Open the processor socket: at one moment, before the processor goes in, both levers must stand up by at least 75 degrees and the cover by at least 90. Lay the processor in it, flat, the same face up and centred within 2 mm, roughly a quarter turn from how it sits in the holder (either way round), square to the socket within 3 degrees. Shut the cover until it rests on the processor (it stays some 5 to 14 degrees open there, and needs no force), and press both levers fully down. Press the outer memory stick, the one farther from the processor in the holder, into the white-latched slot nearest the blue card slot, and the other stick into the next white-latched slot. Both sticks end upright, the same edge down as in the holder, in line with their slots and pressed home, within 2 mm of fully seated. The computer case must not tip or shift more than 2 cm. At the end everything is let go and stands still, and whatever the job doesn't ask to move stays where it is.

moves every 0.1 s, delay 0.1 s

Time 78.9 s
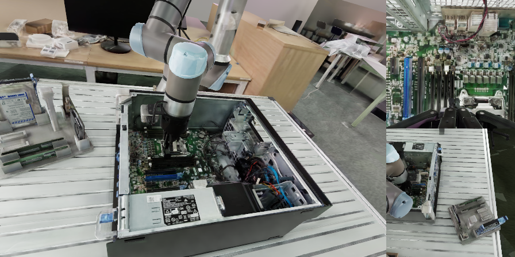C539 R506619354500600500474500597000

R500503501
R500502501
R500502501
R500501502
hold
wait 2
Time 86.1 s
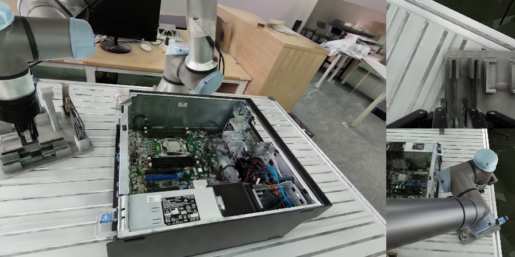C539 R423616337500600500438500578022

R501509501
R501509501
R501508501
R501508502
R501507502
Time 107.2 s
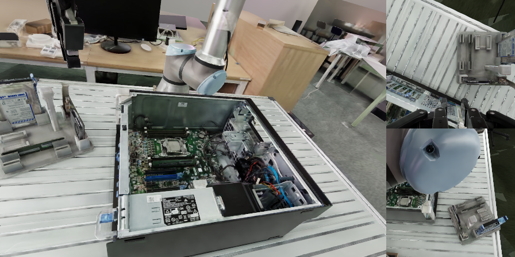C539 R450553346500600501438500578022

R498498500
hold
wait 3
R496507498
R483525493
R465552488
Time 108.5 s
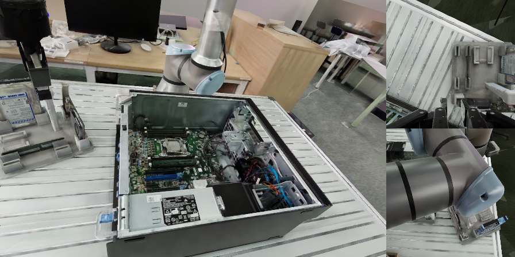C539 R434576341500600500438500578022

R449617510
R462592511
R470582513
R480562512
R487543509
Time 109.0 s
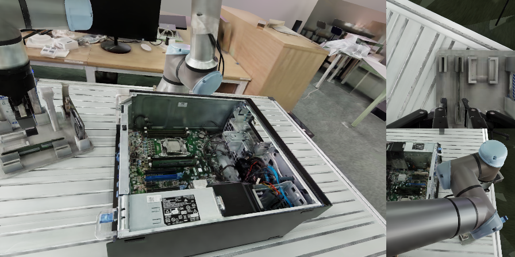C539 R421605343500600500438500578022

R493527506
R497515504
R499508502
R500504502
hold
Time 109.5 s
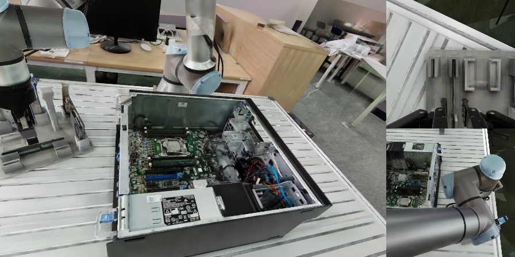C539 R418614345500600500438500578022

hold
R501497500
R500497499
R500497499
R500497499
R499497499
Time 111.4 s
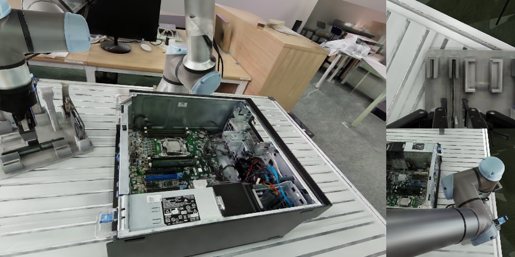C539 R418616345500600500438500578022

R501510501
R501509501
R501509501
R501508501
R501508501
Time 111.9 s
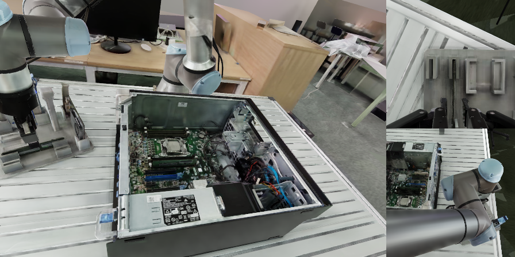C539 R418618345500600500438500578022

R501507501
R501506501
R501506501
R501506501
R501506501
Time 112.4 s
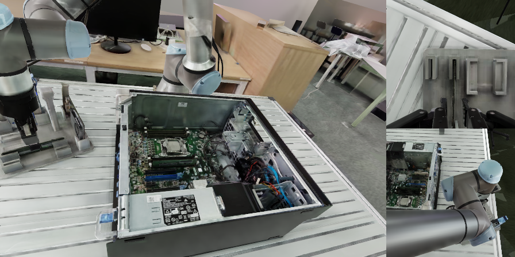C539 R418619345500600500438500578022

R501506501
R501505501
R501505501
R501505501
R501505501
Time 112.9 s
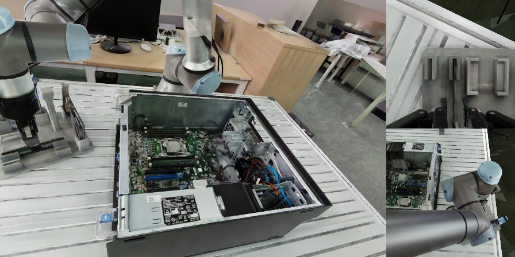C539 R418621345500600500438500578022

R500504501
R500503500
R500502500500500500478
R500502500500500500478
R500501501500500500478
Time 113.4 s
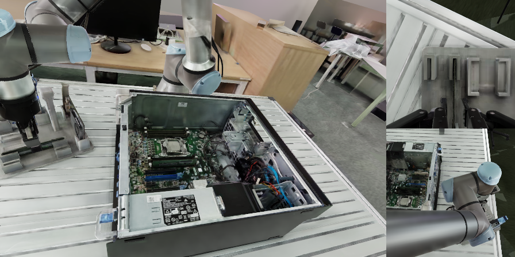C539 R418622345500600500438500578022

hold
R501501501500500500490
hold
hold
hold
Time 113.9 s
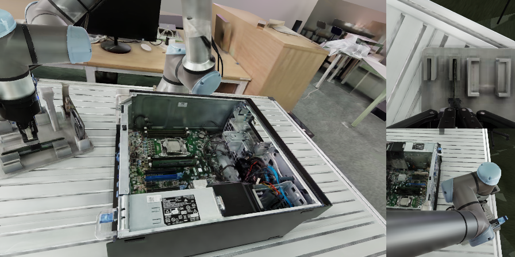C539 R418622345500600500438500578001

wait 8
R500499500
hold
R500498500
R500496500
R500494500
R499493499
R499490499
R499488499
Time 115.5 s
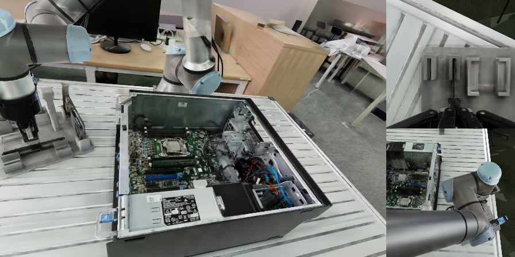C539 R418621345500600501438500578001

R499487499
R499486499
R499486499
R499485499
R499484499
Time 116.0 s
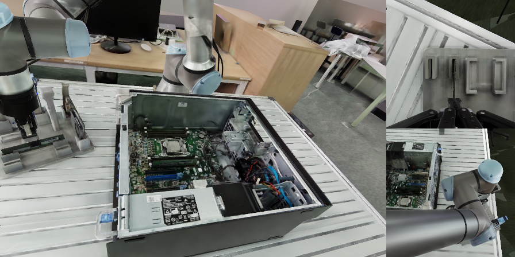C539 R418618345500600501438500578001

R499484499
R499483499
R499483499
R499486499
R499489499
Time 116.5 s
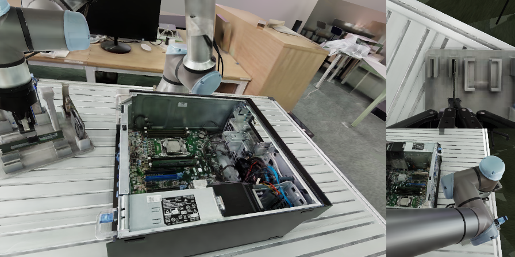C539 R418614345500600501438500578001

R499493499
R499495499
R499497499
R499498499
hold
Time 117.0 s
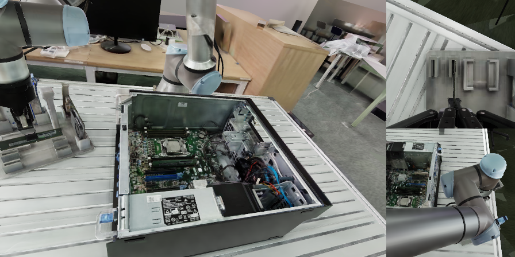C539 R418612345500600500438500578001

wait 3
R501493501
R501484501
R501463501
R500444500
R500427500
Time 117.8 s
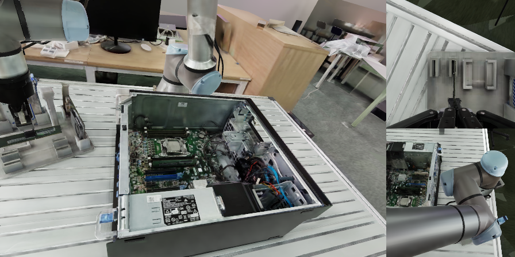C539 R418608345500600500438500578001

R501416500500501500498
R511411501500504500498
R520410502500507500498
R520432502500506499498
R535440504500508499498
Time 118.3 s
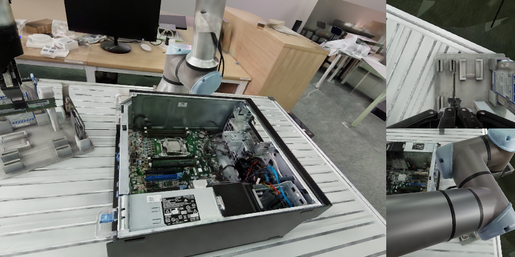C539 R420584345500600500440500580001

R548447504500508499498
R562449505500509500498
R572448506500510500498
R558461505500508500498
R561462506500508500498
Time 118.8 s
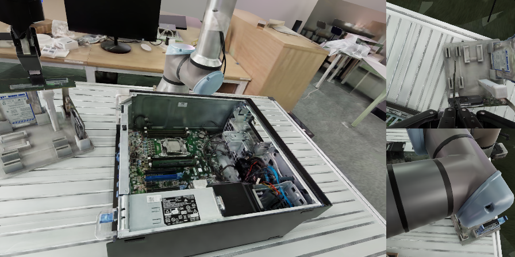C539 R434567346500600500447500585001

R564462506500508500498
R571458506500509500498
R577455507500510500498
R560464506500508500498
R562463506500508500498
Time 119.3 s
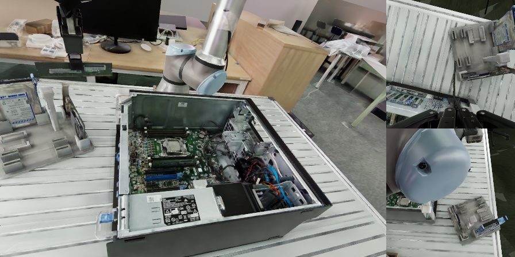C539 R454555347500600500455500589001

R564461506500509500498
R570457506500509500498
R576453506500510500498
R560463505500508500498
R561463506500508500498
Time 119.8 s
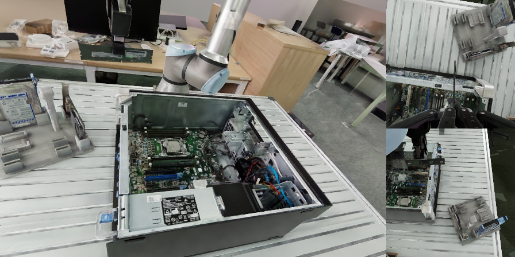C539 R474543349500600500463500593001

R564461506500508500498
R565460506500509500498
R566460506500509500498
R550470505500507500498
R534480504500504500498
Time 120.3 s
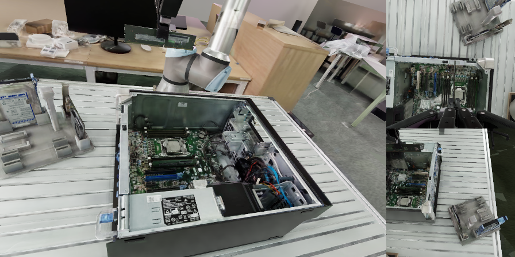C539 R493531351500600500472500596001

R519489503
R509494501
R504497501
R502499500
hold
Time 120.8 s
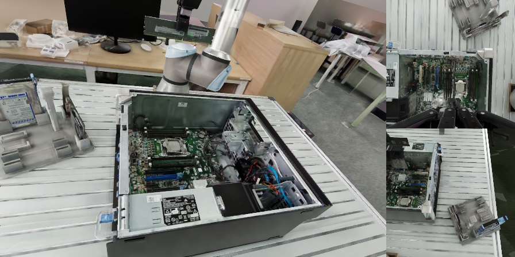C539 R500527351500600500474500597001

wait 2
R499505498
R499517493
R499536485
R500560478
R503584473
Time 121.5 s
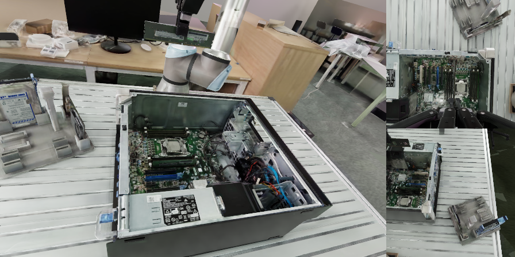C539 R500530350500600500474500597001

R507605473
R511622477
R516633485
R514605492
R518607502
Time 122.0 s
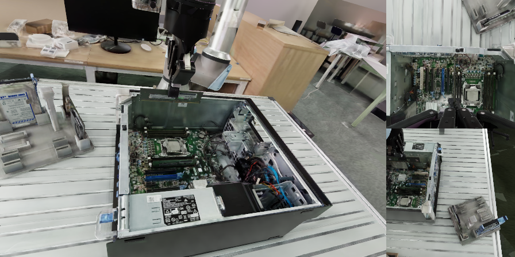C539 R502561342500600500474500597001

R521607511
R525610519
R527608527
R526597531
R523580532
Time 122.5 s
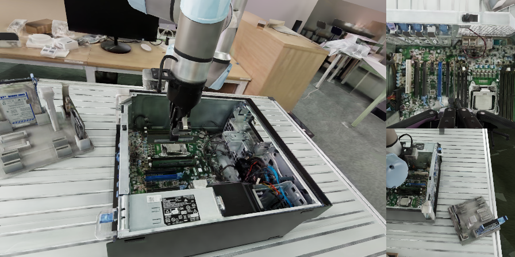C539 R508593345500600500474500597001

R518559527
R512538519
R507523512
R503512507
R501506504
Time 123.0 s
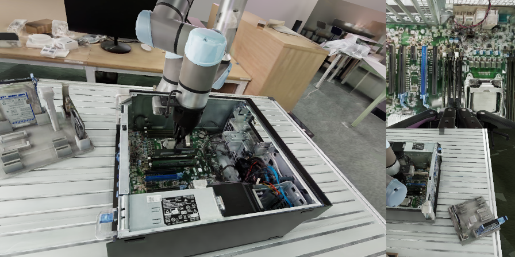C539 R513610352500600500474500597001

R501504502
R500502501
hold
hold
hold
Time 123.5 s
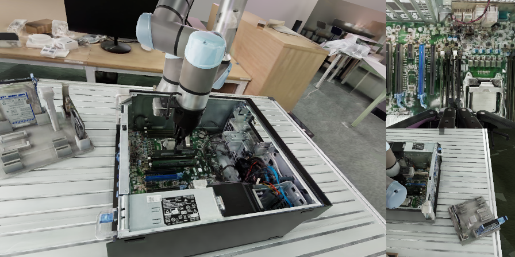C539 R513611353500600500474500597001

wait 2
R499500500
R498501500
R498501499
R497502499
R498502499
R498502499
R498503500
R498503500
